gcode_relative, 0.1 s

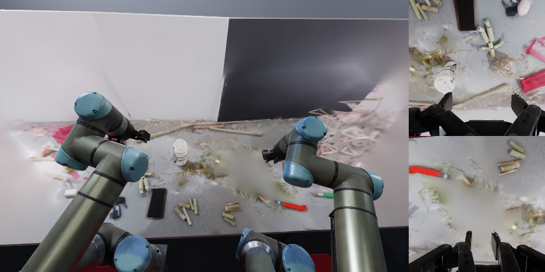R 358 -241 343, 34 2 -94, -1 100 2, 32. L 370 352 417, 46 1 -89, 1 100 2, 88. Camera -123 58 962, 70 1 -71, 4 -100 3

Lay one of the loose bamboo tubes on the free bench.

T1 G91 G1 X-4.5 Y21.1 Z-17.2 A0.0 B1.5 C-0.1 S31.7
